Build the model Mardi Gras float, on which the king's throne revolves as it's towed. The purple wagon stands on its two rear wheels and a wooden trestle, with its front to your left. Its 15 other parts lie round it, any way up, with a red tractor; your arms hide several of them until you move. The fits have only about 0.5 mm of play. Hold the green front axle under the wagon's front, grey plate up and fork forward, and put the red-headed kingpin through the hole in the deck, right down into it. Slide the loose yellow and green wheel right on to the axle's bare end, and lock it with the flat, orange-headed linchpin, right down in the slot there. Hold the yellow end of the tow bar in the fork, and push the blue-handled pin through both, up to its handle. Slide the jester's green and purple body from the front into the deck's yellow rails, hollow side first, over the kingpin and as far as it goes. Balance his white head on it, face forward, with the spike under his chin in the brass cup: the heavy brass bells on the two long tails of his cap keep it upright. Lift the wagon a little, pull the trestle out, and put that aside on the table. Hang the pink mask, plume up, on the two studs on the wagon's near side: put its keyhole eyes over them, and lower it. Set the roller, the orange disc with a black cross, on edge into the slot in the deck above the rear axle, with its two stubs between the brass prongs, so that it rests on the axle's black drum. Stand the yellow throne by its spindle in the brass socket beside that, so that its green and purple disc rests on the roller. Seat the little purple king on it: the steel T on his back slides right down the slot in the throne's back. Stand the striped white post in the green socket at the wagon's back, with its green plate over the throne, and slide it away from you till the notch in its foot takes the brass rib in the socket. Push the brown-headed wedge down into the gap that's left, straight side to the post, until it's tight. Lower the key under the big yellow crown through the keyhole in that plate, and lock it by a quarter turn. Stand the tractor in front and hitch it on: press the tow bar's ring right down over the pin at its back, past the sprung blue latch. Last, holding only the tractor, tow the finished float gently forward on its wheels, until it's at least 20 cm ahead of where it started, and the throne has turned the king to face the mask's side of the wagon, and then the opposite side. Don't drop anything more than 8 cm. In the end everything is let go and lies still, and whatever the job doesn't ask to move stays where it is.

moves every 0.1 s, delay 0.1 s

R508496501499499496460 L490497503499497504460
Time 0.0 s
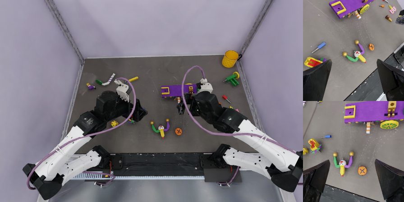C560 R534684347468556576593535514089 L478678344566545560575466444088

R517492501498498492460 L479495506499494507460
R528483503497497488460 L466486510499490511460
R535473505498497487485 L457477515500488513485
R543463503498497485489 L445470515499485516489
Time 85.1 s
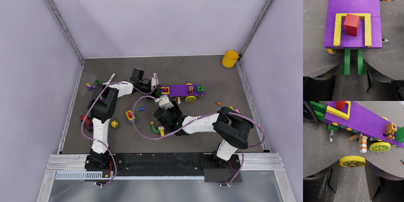C560 R523720365508537592589455511047 L503730393588547505505501400030

R480501506512502517490
R482500505511502516490
R483500504510502515490
R486500503509502513490
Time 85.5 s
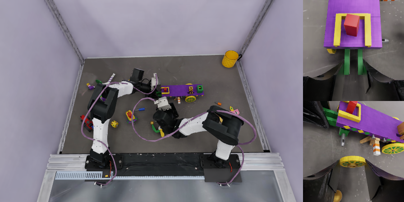C560 R517725366503532595593466509047 L503730393588547505505501400030

R487500503509502512490
R489501504508502511490
R491501505507502510490
R494500508506502508490
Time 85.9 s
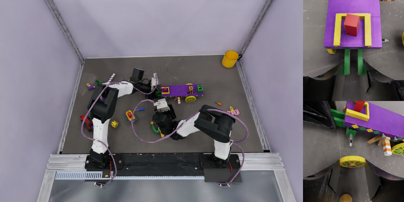C560 R513729367500529596595471508047 L503730393588547505505501400030

R495499510506501507490
R498499512504502505490
R501500514503502504490
R500497511503502504490
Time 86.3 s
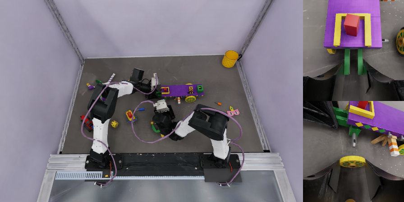C560 R513731369500527596596472508047 L503730393588547505505501400030

R498495508503501504490
R496495505503501503490
R496495504502501503490
R496496504502501504490
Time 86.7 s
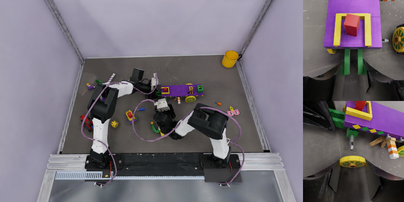C560 R513732370501527596596472507047 L503730393588547505505501400030

R496495503502501504490
R496496503502501504490
R497496502502500503490
R497496502502500503490
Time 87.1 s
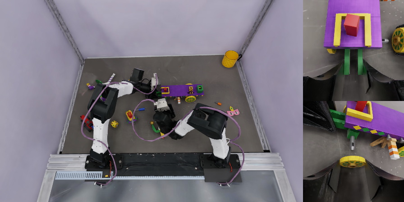C560 R513732371501526597596472506047 L503730393588547505505501400030

R498496501502500503490
R499496501
R500498500
hold
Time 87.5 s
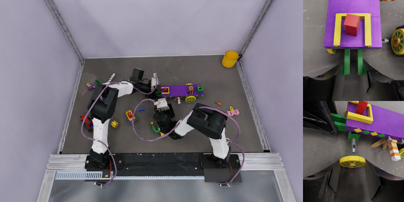C560 R512731371500525597597475506047 L503730393588547505505501400030

hold
R502501499
R502501499
R502501499
R502501499
R502501499
R502501499
R502501499
hold
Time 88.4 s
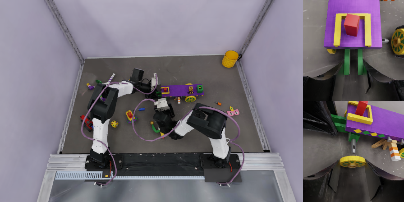C560 R512730371500524597597476506047 L503730393588547505505501400030

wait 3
R500500502
R500500505
R500500506
R500501506
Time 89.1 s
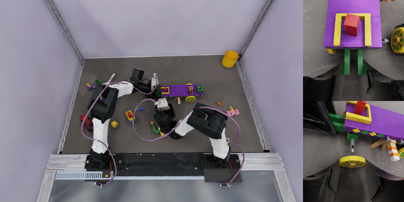C560 R513731372501524597597475505047 L503730393588547505505501400030

R498501504
R496500502
R495500502
R495500501
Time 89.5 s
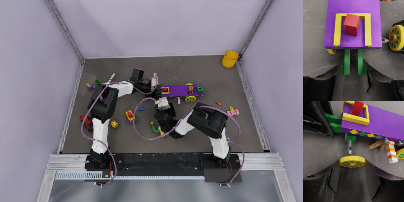C560 R514731373502525597596474505047 L503730393588547505505501400030

R495500501
R496500501
R497500501
R497499501
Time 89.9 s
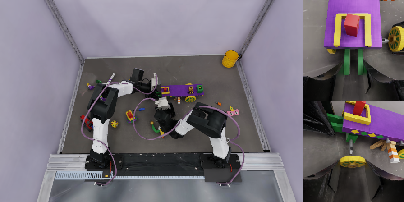C560 R513731373501525597597475506047 L503730393588547505505501400030

R497498501
R498498501
R499498501
hold
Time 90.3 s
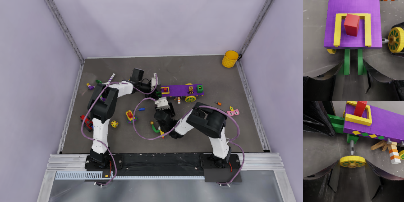C560 R513731373500524597597475506047 L503730393588547505505501400030

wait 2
R499500502
R499499503
R498499505
R500501506
R501502506
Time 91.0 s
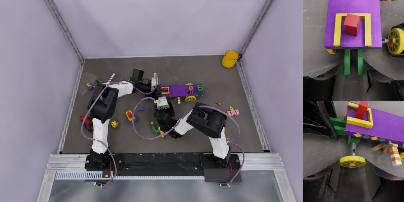C560 R512730374500524597597476506047 L503730393588547505505501400030

R502503506
R502503505
R501501506
R501501506
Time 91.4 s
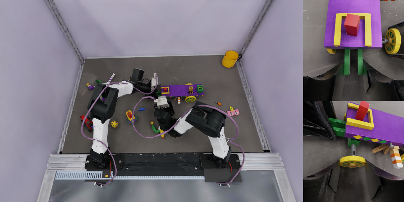C560 R512731375500524597597475506047 L503730393588547506506501400030

R501500506
R501500505
R501500503
hold
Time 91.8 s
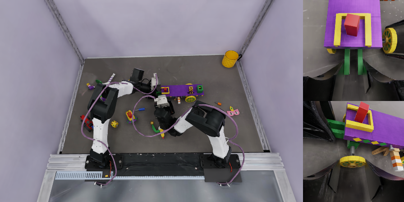C560 R512731376501525597597475506047 L503730393588547506506501400030

hold
hold
R499500505
R498499508
R498499511
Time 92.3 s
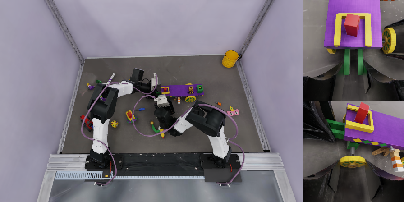C560 R512731377500525597597475506047 L503730393588547506506501400030

R498499511
R498500511
R499500511
R499500510
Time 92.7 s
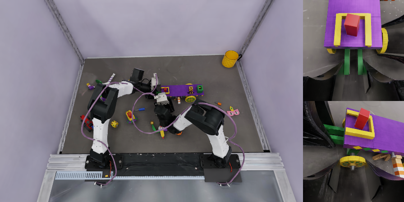C560 R512731381501524597597475505047 L503730393588547506506501400030

R500500508
R500500505
R500500502
hold
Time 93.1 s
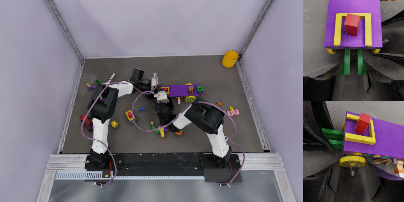C560 R512731383501525597597475506047 L503730393588547506506502400030

hold
R500500499500500500515
R499500497500499500515
R499501497500500500515
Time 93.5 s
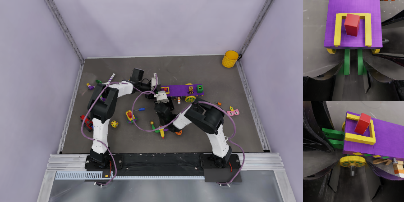C560 R512731383501525597597475506053 L503730393588547506506502400030

R500501496
R502502493
R503501490
R504501486499501499500
R505501481
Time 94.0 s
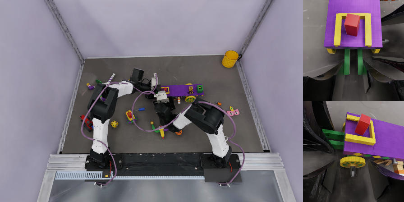C560 R512731383500524597597476506061 L503730393588547506506502400030

R507500477498502497500
R508497476497502498500
R511490479496503498500
R514485483496503499500
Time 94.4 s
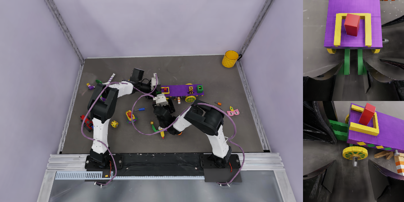C560 R511732378499526597596473508061 L503730393588547506506502400030

R518483487495505499500
R522485488493505499500
R525486489491506499500
R527485489490507499500
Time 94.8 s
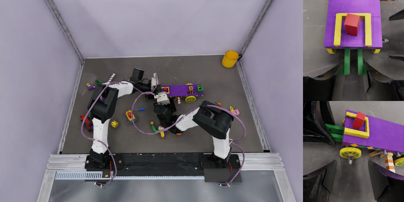C560 R512726376500528596597475508061 L503730393588547506506502400030

R529482490489507500500
R529480491487508501500
R533476489485509504500
R537473487482510505500
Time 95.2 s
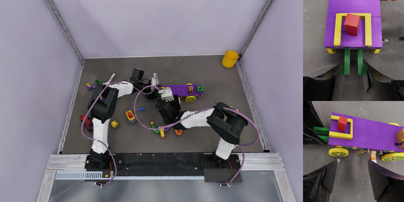C560 R518720375505535593597476504061 L503730393588547506506502400030

R545469482479513508500
R550467479476516510500
R555466476473520515500
R558467473471523518500
